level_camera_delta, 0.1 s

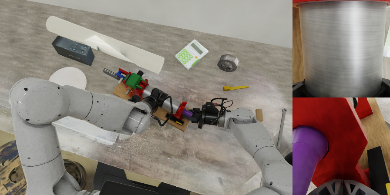R 177 916 296, -94 26 22, 33 48 81, 0. L 52 861 359, 37 71 60, 35 -71 61, 68. Camera 965, 0 92 39, 100 0 0

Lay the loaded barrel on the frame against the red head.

R494500504500500500500 L500500500500500500459
